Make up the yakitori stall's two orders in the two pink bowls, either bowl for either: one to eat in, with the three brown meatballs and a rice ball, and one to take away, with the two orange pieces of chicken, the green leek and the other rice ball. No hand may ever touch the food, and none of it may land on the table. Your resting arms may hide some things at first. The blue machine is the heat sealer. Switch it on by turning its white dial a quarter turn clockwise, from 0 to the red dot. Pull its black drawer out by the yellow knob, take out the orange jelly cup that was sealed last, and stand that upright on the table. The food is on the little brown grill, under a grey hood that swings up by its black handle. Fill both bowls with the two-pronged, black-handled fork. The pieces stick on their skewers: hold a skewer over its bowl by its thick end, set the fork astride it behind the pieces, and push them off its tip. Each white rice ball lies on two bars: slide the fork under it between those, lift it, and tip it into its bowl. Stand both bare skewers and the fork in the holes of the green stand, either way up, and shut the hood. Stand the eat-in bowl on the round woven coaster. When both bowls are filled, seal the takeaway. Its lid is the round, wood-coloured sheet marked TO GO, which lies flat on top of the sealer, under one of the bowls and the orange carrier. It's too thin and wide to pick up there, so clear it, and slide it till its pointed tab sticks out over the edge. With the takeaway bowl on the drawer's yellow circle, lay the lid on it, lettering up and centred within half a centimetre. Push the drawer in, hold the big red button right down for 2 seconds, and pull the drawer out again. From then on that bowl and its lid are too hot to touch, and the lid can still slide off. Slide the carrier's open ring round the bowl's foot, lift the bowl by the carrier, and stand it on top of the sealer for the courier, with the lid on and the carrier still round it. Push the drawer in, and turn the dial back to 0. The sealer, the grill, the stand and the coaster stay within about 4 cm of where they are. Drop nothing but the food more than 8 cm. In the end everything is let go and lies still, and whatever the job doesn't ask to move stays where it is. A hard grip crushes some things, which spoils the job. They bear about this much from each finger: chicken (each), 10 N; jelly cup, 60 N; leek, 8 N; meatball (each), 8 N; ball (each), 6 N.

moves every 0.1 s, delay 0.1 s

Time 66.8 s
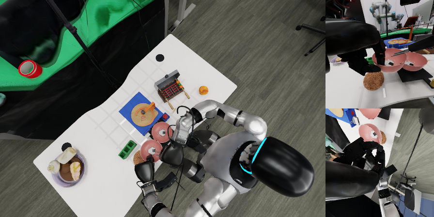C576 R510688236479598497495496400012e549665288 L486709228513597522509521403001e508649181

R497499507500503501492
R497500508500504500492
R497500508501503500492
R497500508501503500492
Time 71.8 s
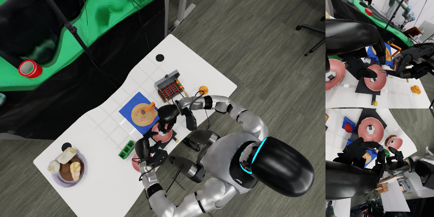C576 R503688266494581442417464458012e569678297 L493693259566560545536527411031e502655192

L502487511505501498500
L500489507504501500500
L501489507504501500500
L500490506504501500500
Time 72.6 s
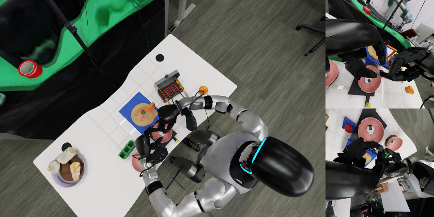C576 R503688266494581442417464458012e569678297 L494690262568556547536530412031e502657193

L501498501
hold
hold
hold
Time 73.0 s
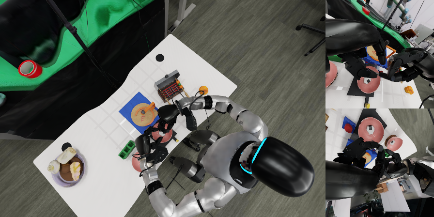C576 R503688266494581442417464458012e569678297 L494689262569556547535530412031e502657193

hold
L505505503500499500500
L510511506500498500500
L513515508
L515518507
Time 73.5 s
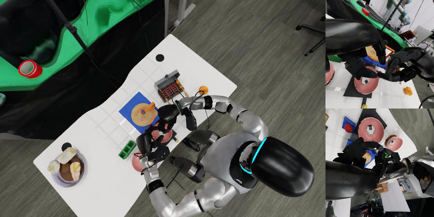C576 R503688266494581442417464458012e569678297 L497690265568555549537533413031e502658194

L513517505
L512515504
L508512501498500499468
L505508499498500499468
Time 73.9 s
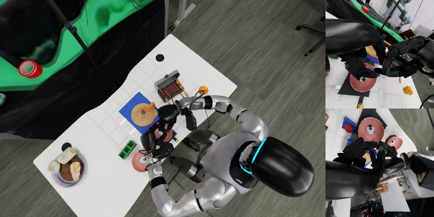C576 R503688266494581442417464458012e569678297 L500694267568555549537532413023e502660195

L502506498498500499479
L501503499499499500489
L501503499499499500489
L501503499499499500489
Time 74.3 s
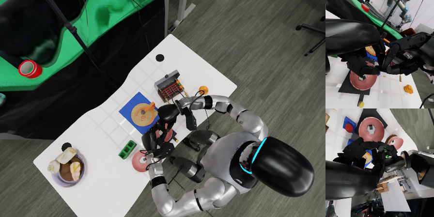C576 R503689266494581442417464458012e569678297 L501695267568555548537531412014e502660195

L500503499
L500502499
L500502499
L500502499
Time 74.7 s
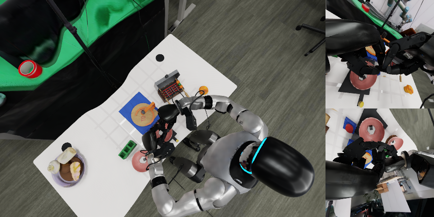C576 R503689266494582442417464458012e569678297 L501695267568555549537531413014e502660195

hold
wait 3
R500499500499500500522
R500499500499500500522
R500490506500500500516
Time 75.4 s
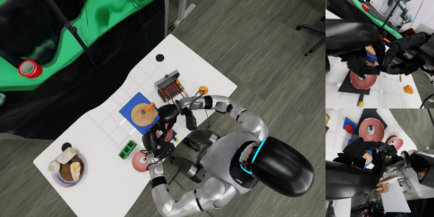C576 R504688266494581441417463458017e569677297 L501695267567556549538530413014e502660195

R500482515501501500512
R503480521503502501508
R506484528506503501506
R516499537516504504505
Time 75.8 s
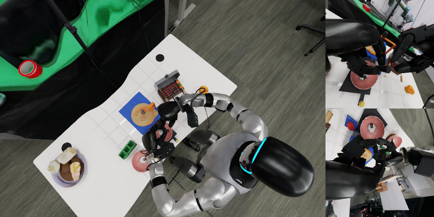C576 R504683269494581442418463457022e570675299 L501695267567556549538530413014e502660195

R524511545525505506505
R534528551535506508505
R538536552539506508505
R541541553542505508505
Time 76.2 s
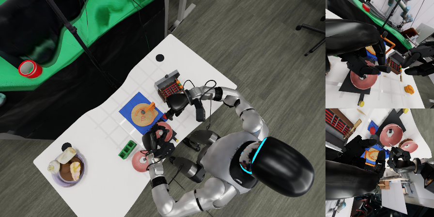C576 R516692286484595474417473451023e583673304 L501695267568555548538530412014e502660195

R540541552542504508505
R540542552542503508505
R538542552541503508505
R532538549538502507505
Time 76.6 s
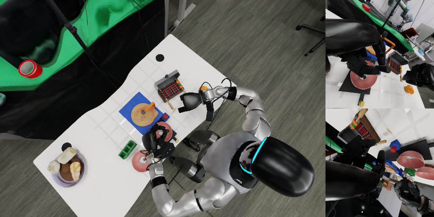C576 R531709302475595519418489444023e599673303 L501695267568555548538530412014e502660195

R527533546535502506505
R520525538527503503505
R517521530521502501505e508508491
R510512519512502500505e504506494
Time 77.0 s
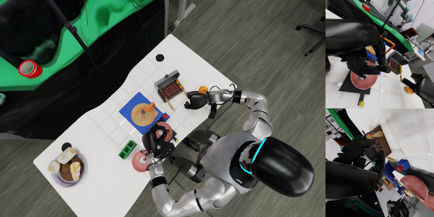C576 R537718313470583547417501444023e606674299 L501695267568555548538530412014e502660195

R506506511507502500505
R503501508504502500505
R503501505503502500505
R503502504502501499505
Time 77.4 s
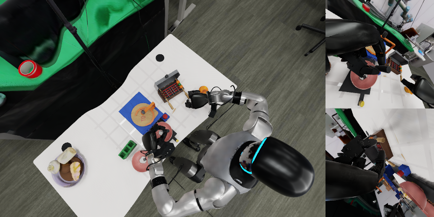C576 R538720315469580551417504444023e606675298 L501695267568555548538530412014e502660195

R503501504502501499505
R502501503501501499505
R502501503501501500505
R502501502500501500505
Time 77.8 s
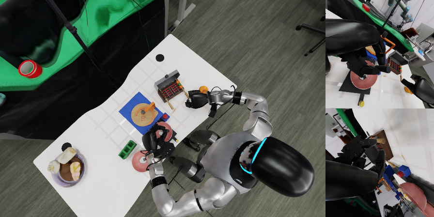C576 R539720316470580552417505445023e607675298 L501695267568555548538530412014e502660195

R501500501500500500505
R500500500500500500505
R500500500500500500505
R498505503500500500505
R496511506499500500505
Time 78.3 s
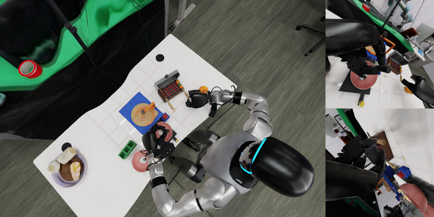C576 R539720317470580553416505446023e606676298 L501695267568555548538530412014e502660195

R495515508499500500505
R496517507499499499505
R497516506500499499505
R497514505500499499505
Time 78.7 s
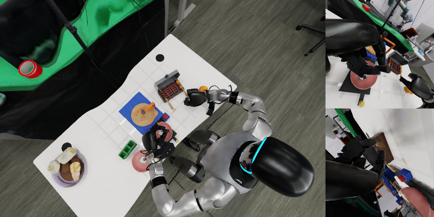C576 R537725320470580552416504446023e603678298 L501695267568555548538530412014e502660195

R499509503500500499475
R500505501500500499475
R499502499500499499486
R499501498500499500492
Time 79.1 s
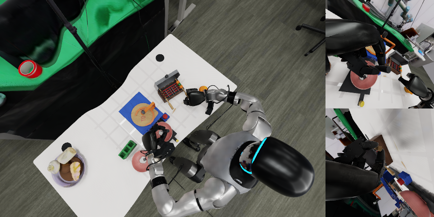C576 R537727321471580552416504446011e601679298 L501695267568555548538530412014e502660195

R499501498500499500493
R499501498500499500493
R499494498
R500487498
R503481492
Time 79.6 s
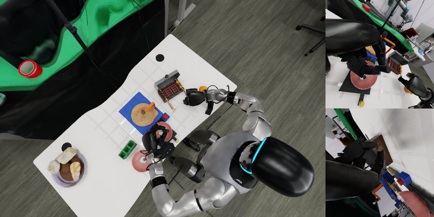C576 R536726320471580552416505446011e602678298 L501695267568555548538530412014e502660195

R506476491
R508478491
R508481492
R505487497
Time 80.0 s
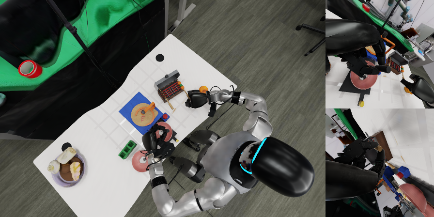C576 R539720315470581551417504444011e606676298 L501695267568555548538530413014e502660195

R502491502
R501494505
R502496506
R502496506
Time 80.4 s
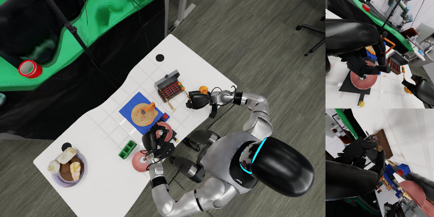C576 R539719314469581551417503444011e607675298 L501695267568555548538530413014e502660195

R503496506
R501497504
R501498502
hold
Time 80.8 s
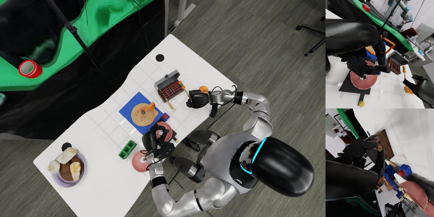C576 R539718315470580552416504445011e608674298 L501695267568555548538530413014e502660195

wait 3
L502498499500495495490
L503496497500490490490
R498496488495494497493 L507491495501481480490
R495491475491487495493 L510489494501474473490
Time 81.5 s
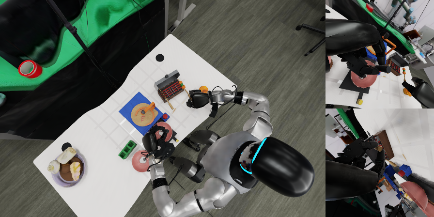C576 R539718315470581551417504444011e607673299 L501694266567549556550527417014e503659192

R492485455485478492493 L513487493500470469490
R491482440481472491493 L515487494500470467490
R494481431479469492493 L515488493500470467490
R497480430479470493493 L515489493500470466490
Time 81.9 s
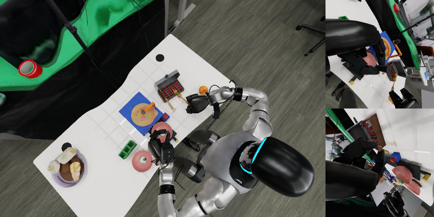C576 R535710298465590526437498422011e603670303 L504688263554525580582504443014e505657187

R499479430481472495493 L514490493498470467490
R497478429481473497493 L513492493497470467490
R495479431482475499493 L511495494496474471490
R494481437484476499493 L510498496496477474490
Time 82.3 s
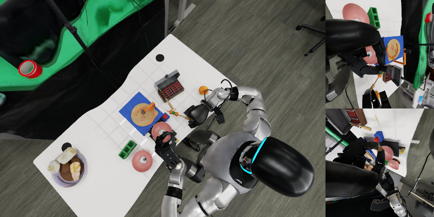C576 R534702276465594497463484408011e596671305 L506684262528511595593471477014e506658185

R496486450488481498493 L508502498495483481490e501515506
R497490462491485498493 L507503498495488486490
R499495478494492498493 L505503498497494492490
R500498486495496499493 L505503498498498496490
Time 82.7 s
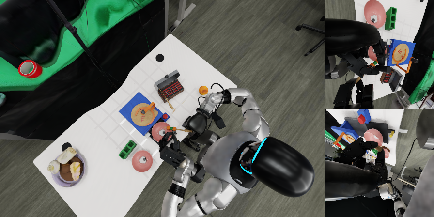C576 R532698265467593484478476405011e589673305 L507684261513511598589455493014e506661187

R500499492497498499493 L505503499
R500499492497498500493 L505503499
R500498493497498500493 L505503499
R499498493497498500493 L505503499
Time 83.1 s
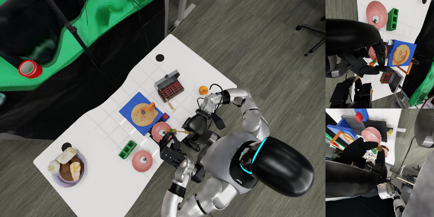C576 R533698263468593482479474406011e588673304 L507684261512512599588454495014e506661187

R500499494 L504503499
R500499497 L503502499
L502501499
hold
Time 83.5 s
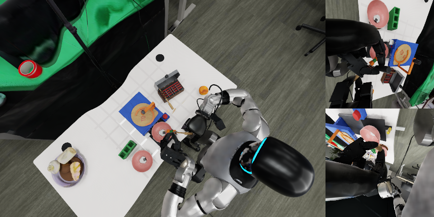C576 R533698262469593480480473406011e588674304 L508684261512512598588452495014e506662187

hold
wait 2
L503505500501500500490
L505509499502499501490
L507511501
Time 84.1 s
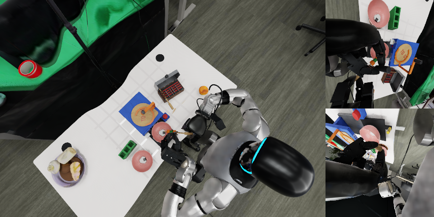C576 R533698262469593480480473406011e588674304 L510686261513511599588452494014e507663187

L505512502
L505513502
L505514502
L505514502
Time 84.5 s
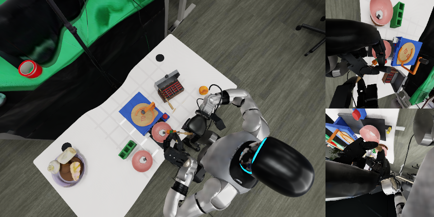C576 R533698262469593479480473406011e588674304 L512690262512510599588453494014e509668188

L505514503
L497512502
L490510502
L485508502
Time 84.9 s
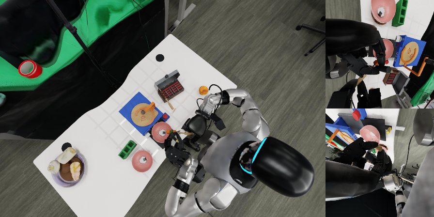C576 R533698262469593480480473406011e588674304 L512694262512510599588454494014e510671189

L484507502
L481506503
L480507503
L478507503
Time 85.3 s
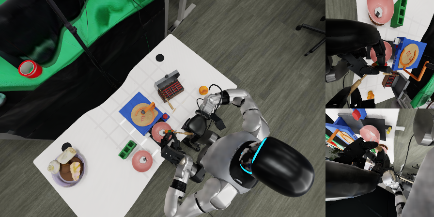C576 R533698262469593479480473406011e588674304 L506697263512511599588453494014e509669189

L477507503
L476507503
L475507503
L476506503
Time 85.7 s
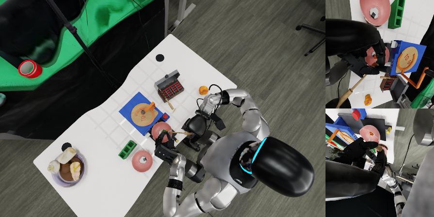C576 R533698262469593479480473406011e588674304 L500700264513511599588453494014e508668190

L477506502
L485503502e501503501
L491500502e502504500
L495497502
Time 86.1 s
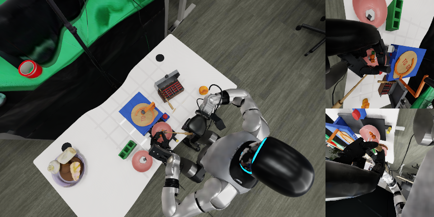C576 R533698262469593479481472406011e588674304 L495703264512511599588452495014e508668190

L496496502
L497497502
L497497502
L498498501
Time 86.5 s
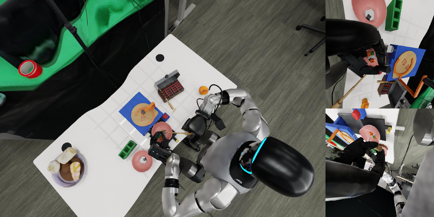C576 R533698262469593479481472406011e588674304 L494702264512511599588453495014e508669190

L498498501
hold
hold
hold
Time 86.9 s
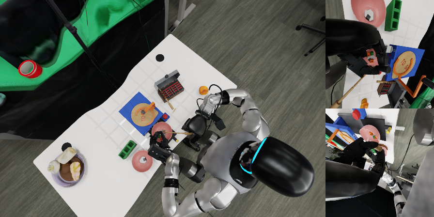C576 R533698262469593479481472406011e589673305 L494702264512511599588453495014e508669190

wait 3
R503497507501500500493
R506494516502501500493
R510496526510507500493
R512500534518513499493
R508509534522516501493
R502516533522517503493
